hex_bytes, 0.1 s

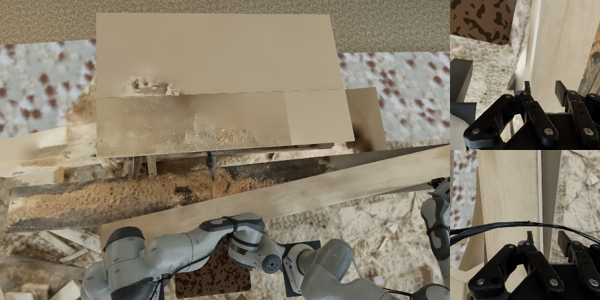R 966 1337 142, 14 93 34, 16 31 -94, 42. L 146 1336 -41, -5 95 29, -31 -29 90, 41. Camera 1489, 1 97 24, 100 -1 0

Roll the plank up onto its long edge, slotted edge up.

83481C81A7EE8157C198D7C27DC8058027F38309AA
